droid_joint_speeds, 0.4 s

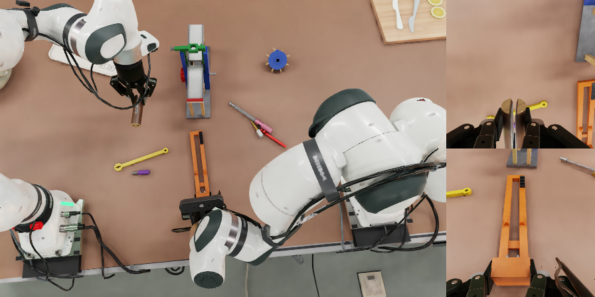R joints 99 37 6 -113 -58 120 145, 0 32 29, 71 4 -71, 5 -100 0, 45. L joints -37 1 -7 -134 -8 122 -32, 296 206 173, -26 6 -96, -12 -99 -3, 30. Camera -210 -24 1088, 33 -2 -94, -9 -100 -1

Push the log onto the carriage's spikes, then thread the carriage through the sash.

[0.00, 0.00, 0.00, 0.00, 0.00, 0.00, 0.00, 0.95, -0.14, 0.03, -0.17, -0.03, -0.09, 0.09, -0.30, 1.00]
